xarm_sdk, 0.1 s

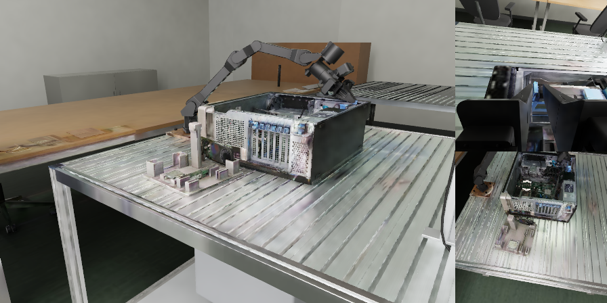R 401 494 180, 74 37 -56, 51 -85 11, 13. Camera 1390 -309 373, -90 31 -30, 32 95 0
arm.set_servo_cartesian([401.5, 493.8, 180.2, 168.8, -55.0, 40.2])
arm.set_gripper_position(128)

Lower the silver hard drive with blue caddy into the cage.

arm.set_servo_cartesian([393.3, 489.5, 190.4, 169.3, -55.2, 40.2])
arm.set_gripper_position(166)
